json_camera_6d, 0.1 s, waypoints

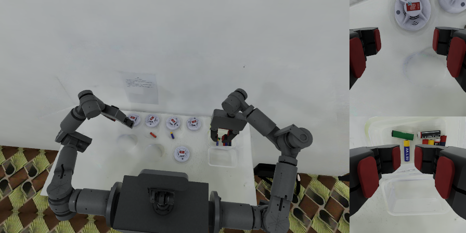R 282 142 1340, -2 53 85, 99 16 -7, 35. L -329 33 1357, 13 28 95, 89 39 -24, 106. Camera 1271, 1 -53 -85
{"right": {"position": [0.282, 0.142, 1.340], "rotation": [0.171, -0.832, 0.527, 0.985, 0.156, -0.072], "gripper": 0.035}, "left": {"position": [-0.329, 0.033, 1.357], "rotation": [0.440, -0.877, 0.194, 0.888, 0.393, -0.237], "gripper": 0.106}}

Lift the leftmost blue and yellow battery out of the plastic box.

{"right": {"position": [0.280, 0.150, 1.354], "rotation": [0.156, -0.835, 0.528, 0.988, 0.144, -0.065], "gripper": 0.034}, "left": {"position": [-0.329, 0.032, 1.357], "rotation": [0.439, -0.878, 0.193, 0.889, 0.392, -0.237], "gripper": 0.106}}
